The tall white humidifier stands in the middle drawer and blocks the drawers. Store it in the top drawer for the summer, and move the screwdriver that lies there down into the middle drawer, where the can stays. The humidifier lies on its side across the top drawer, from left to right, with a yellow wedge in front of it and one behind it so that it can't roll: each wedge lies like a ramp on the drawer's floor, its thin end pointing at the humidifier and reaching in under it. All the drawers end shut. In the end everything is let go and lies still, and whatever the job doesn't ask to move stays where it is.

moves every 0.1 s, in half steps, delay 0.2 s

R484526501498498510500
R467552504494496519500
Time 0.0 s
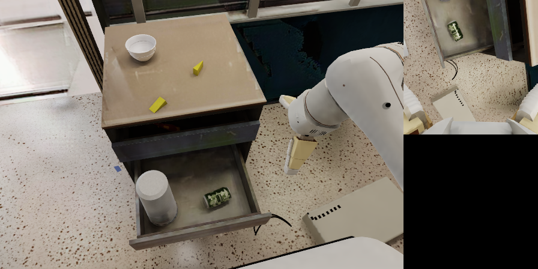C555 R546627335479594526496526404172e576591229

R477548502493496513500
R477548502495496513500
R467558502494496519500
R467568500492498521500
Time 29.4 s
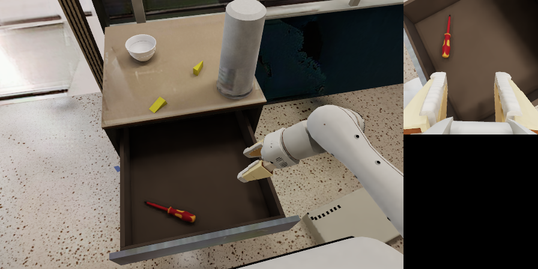C555 R527655334442581512475497403071e583598233

R486476562522474482500
R484476564523474484500
R480480563521474484500
R478482563521474484500
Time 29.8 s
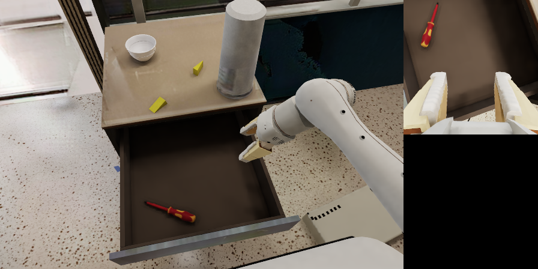C555 R526650345450585516492514401071e582599243

R473482564522474482500
R473484564522474482500
R465486565522474482500
R465488567520474481500
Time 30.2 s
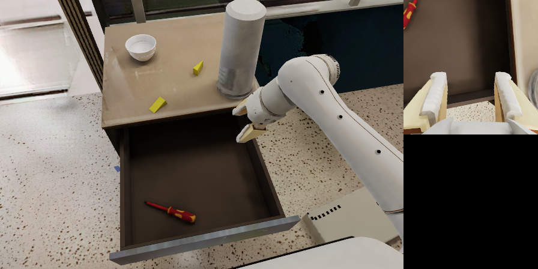C555 R522645359459588523516532407071e577601255

R474494538512484490500
R474496538512486490500
R473492554518480483500
R472496539510486488500
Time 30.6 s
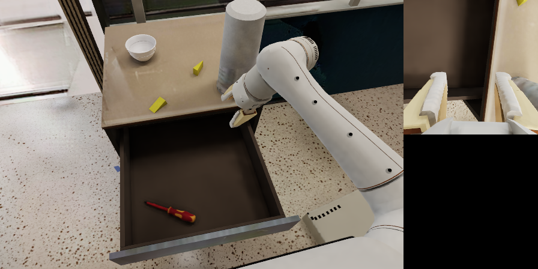C555 R518642370465589529532541414071e573602265

R470500539510486488500
R471496556518480481500
R470500539510484488500
R470502537509486487500
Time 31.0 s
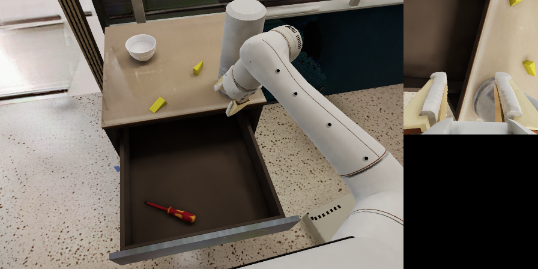C555 R512641380471589535547545425071e568603271

R475500544513484484500
R467502543513484486500
R481502525505492493500
R486504520503494494500
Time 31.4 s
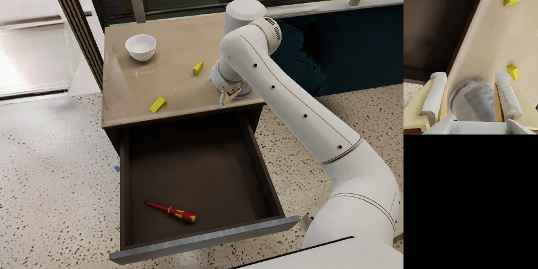C555 R507640387476588540559546434071e562605278

R490504522505494493500e477496512
R486504522505494493500e477496512
R486502518505494493500
R489500514503494494500
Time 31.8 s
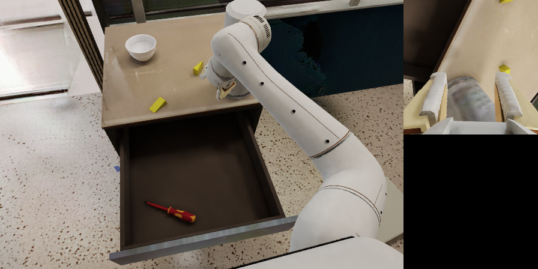C555 R505641391478588542564545438071e559605281

R493502513503496494500
R494504511503498494500
R494504511503496496500
R494504511
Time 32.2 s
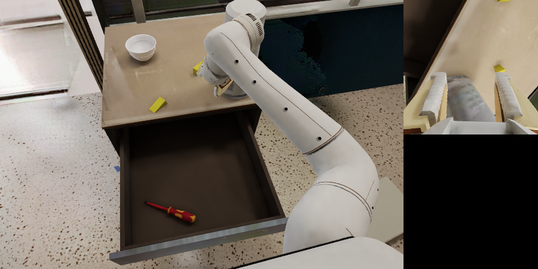C555 R503640394480588544567545441071e556605283

R494504511501498496500
R497504507
R497504504
R502504502
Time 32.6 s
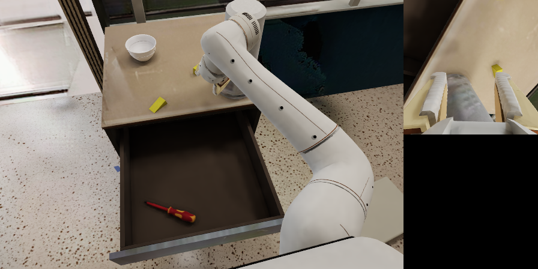C555 R502641395481587544569544443071e555606284

hold
hold
hold
hold
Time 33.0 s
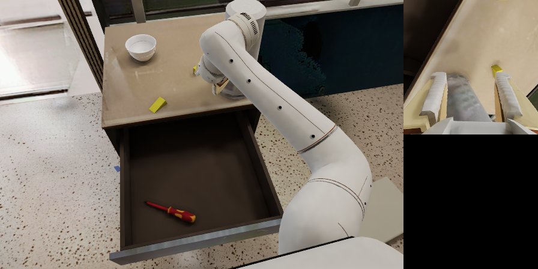C555 R502641395481588544569544443071e554606285

hold
R490504519506494491500
R481506535509488483500
R467512547510482480500
R465512556511482476500
R464516560511482474500
R464516562513482474500
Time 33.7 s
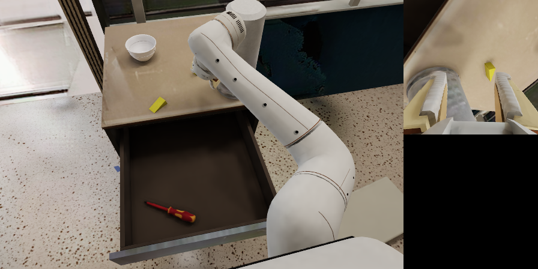C555 R499643405490586550581536454071e547609291

R469520565511484476500
R473522566511484476500
R481518543507490485500e459516525
R490522543505490487500
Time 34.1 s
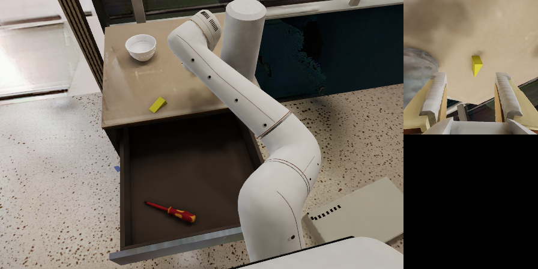C555 R494646418499582557592523468071e536614299

R499524557506488479500
R493530549503490482500
R497534546501492484500
R508538552501492482500
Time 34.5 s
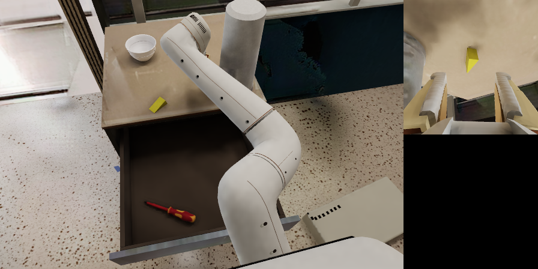C555 R492650428505580560596512476071e528620305

R509542551501492482500
R505530529500494490500
R502528519
R503528515
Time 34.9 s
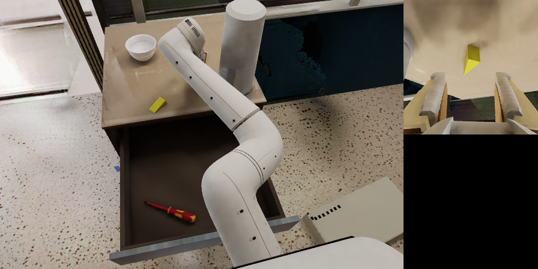C555 R494657437510579561598501482071e523627311

R506532513500500498500
R506526511
R502522509
R503518507
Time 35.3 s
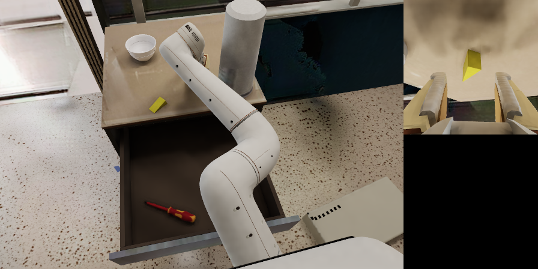C555 R494661439511578561598500482071e522630313

R503514505
R503512505
R501512504498500500500
R501512504
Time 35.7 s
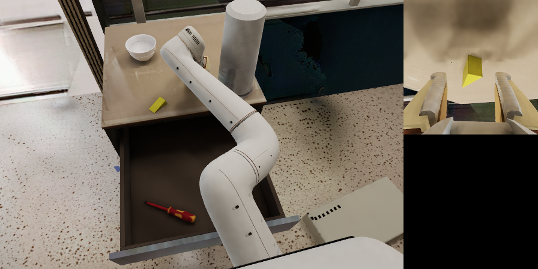C555 R495665441511578561598500482071e522632314

R501512504e498498500
R502508502
hold
hold
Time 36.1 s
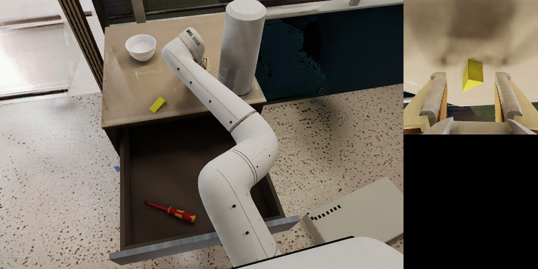C555 R495666441511579561598500482071e521632315

hold
hold
R498500500500500500460
R498500500500500500460
R500500500500500500460
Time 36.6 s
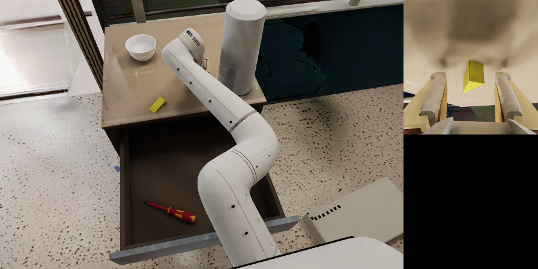C555 R495667441511579561598500482056e521632314

R500500500500500500463
R500500500500500500475
R500500500500500500485
R500500500500500500485
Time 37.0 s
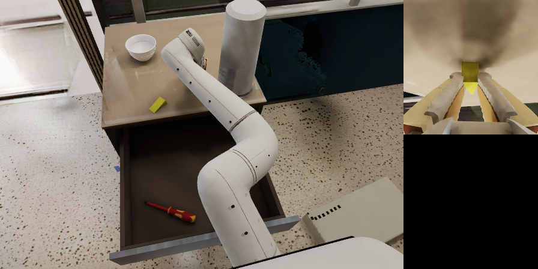C555 R495667441511579561598500482016e521632314

R500500500500500500485
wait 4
R498472487
R497446475502498502490
R488428447505498515490
R483430421506498523490
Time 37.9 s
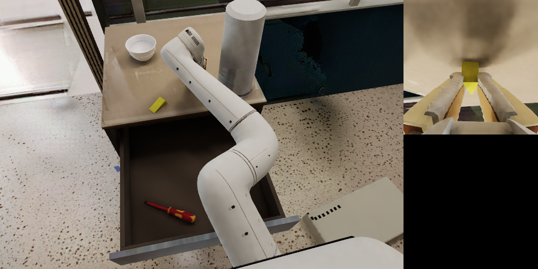C555 R495663439511579561598500482016e524628311

R491438419506496522490
R493452429506496520490
R493464431507496518490
R498474457504498511490
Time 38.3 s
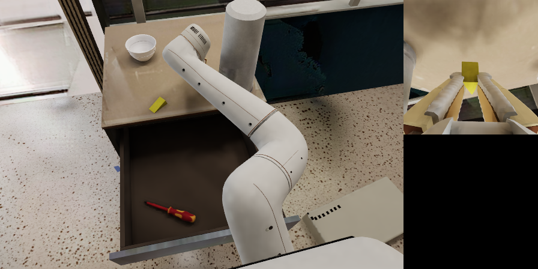C555 R491653426499577563598514484016e534615300

R498480455504498511490
R487488439506496513490
R489482429508494514490
R497482455504496509490
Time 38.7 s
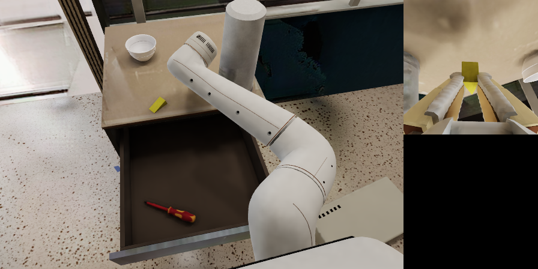C555 R488650413489574566596526487016e544606289

R497492455505498507490
R487502439506496511490
R488502426506494511490
R498496455505496507490
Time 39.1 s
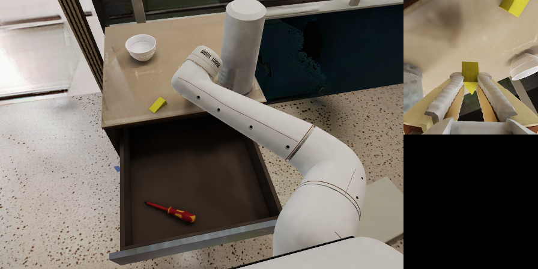C555 R486649404482571568594533490016e551602281

R496504456503496505490
R489516443504496509490
R489516433504494509490
R498508457503496505490
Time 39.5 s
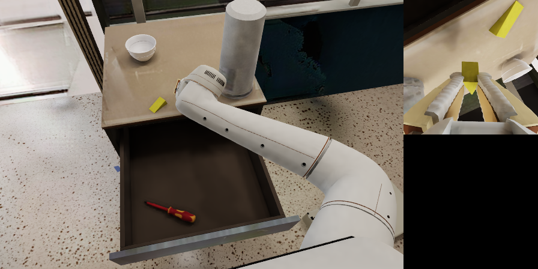C555 R483652391474568569591540495016e558598271

R495512460503496505490
R488526447503496507490
R488532437503494507490
R493518460503496505490
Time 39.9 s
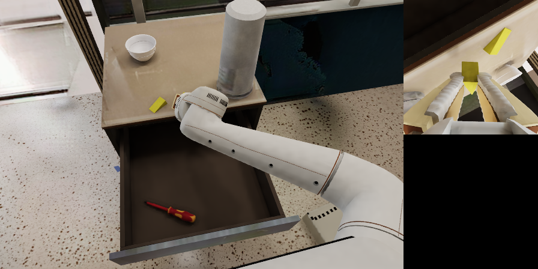C555 R481656381469565569589545498016e562596263

R497522465501496504490
R489534453501494506490
R490542445501494506490
R495524464
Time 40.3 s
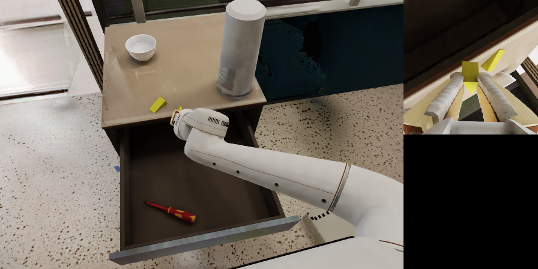C555 R479663371463563569587549502016e564594257

R496528469499496504490
R489542459498494508490
R491554451497494506490
R496532469
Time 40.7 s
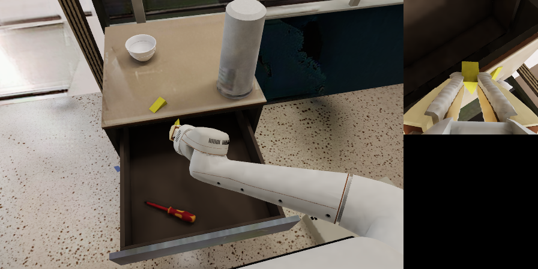C555 R477671363458562567585553504016e566594254

R493534472497496504490
R490546466497496507490
R491562460495494507490
R497542475495496503490
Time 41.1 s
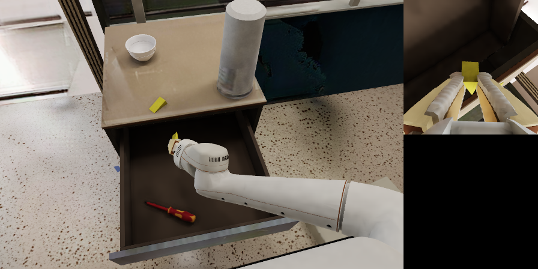C555 R475679356454561564582557505016e567594253

R498544479495498505490
R493556472492496509490
R494572466490494508490
R498546479493498505490
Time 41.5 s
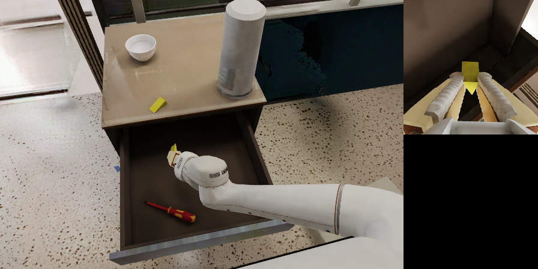C555 R474689351449561560579561505016e568596255

R499548484491498504490
R496558481490498508490
R496568477488498510490
R501550484491498506490
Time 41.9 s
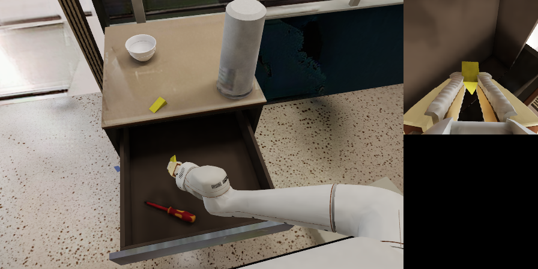C555 R473698347445562557576564503016e569600259

R502542492495498503490
R499538496
R499536496496500501490
R501530496
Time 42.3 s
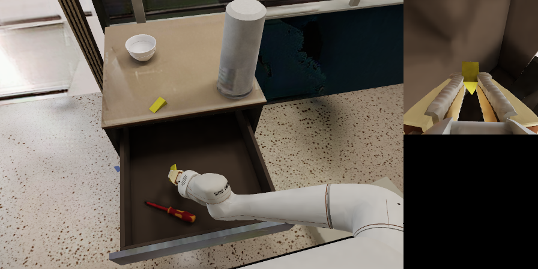C555 R472709344442562553574567501016e573606266

R498524498
R498520498
R498514498500500502490
R500512498
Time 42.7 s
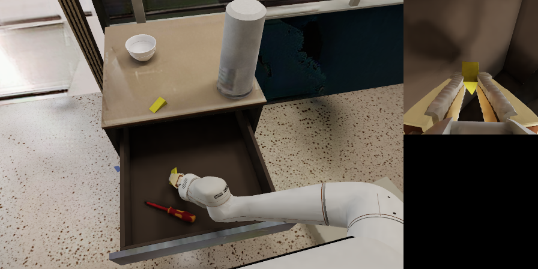C555 R472714344442563552574568500016e575610270

R500512498
R498510498
R498510498498500502490
R498508498
